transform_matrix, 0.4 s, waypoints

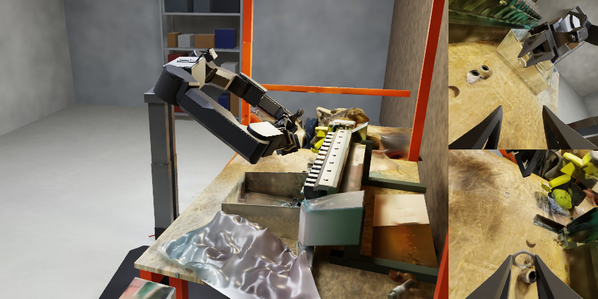R 544 92 156, 17 82 -55, 94 3 34, 26. L 526 249 178, 6 -97 -24, -72 -21 66, 46. Base. Camera 532 -1683 797, -15 93 -34, 99 16 0
right matrix: -0.296 0.939 0.173 0.544 0.577 0.032 0.816 0.092 0.761 0.341 -0.552 0.156; gripper: 0.026
left matrix: 0.691 -0.720 0.064 0.526 -0.127 -0.209 -0.970 0.249 0.712 0.661 -0.236 0.178; gripper: 0.046
base: 0.000 0.000 0.000

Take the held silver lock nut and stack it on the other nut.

right matrix: -0.467 0.877 0.113 0.539 0.375 0.080 0.924 0.106 0.801 0.474 -0.366 0.171; gripper: 0.000
left matrix: 0.705 -0.702 0.101 0.528 0.063 -0.081 -0.995 0.225 0.707 0.707 -0.013 0.194; gripper: 0.044
